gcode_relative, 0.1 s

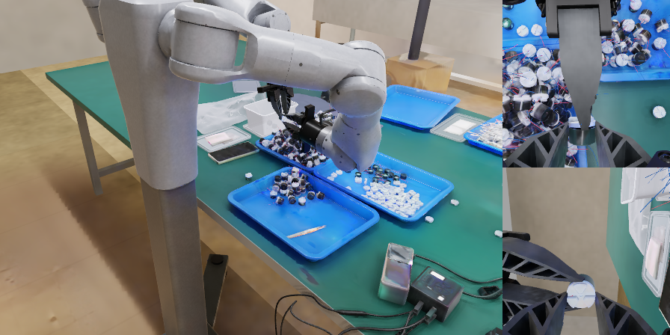R 380 -17 166, -2 100 2, 0 2 -100, 18. L 382 2 173, -1 -29 -96, -100 2 0, 18. Camera -391 -798 651, 55 66 -51, 77 -63 0

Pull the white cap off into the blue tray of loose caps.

T1 G91 G1 X-0.7 Y-0.1 Z0.6 A0.2 B0.0 C0.2 S0.0
T2 G91 G1 X-0.2 Y-0.5 Z0.9 A-0.2 B0.0 C-0.1 S0.0
